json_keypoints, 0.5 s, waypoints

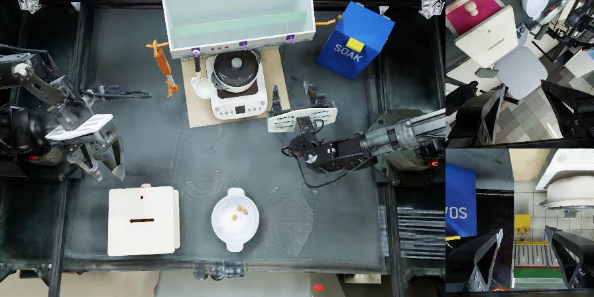R 121 -147 143, 88 12 -47, -15 99 -3, 63. L -110 225 270, -65 -41 -64, -2 -83 56, 54. Camera -177 14 870, 20 0 -98, 2 -100 0
{"right": {"points": [15.8, -160.5, 199.3, 127.0, -187.6, 144.4, 114.6, -105.6, 141.5]}, "left": {"points": [-31.5, 274.4, 346.6, -110.8, 194.3, 291.0, -109.0, 256.0, 249.4]}}

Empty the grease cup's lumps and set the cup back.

{"right": {"points": [-3.8, -160.8, 207.8, 106.9, -186.6, 151.3, 94.5, -104.2, 150.6]}, "left": {"points": [-31.4, 274.4, 346.6, -110.6, 194.1, 291.1, -108.8, 256.0, 249.3]}}
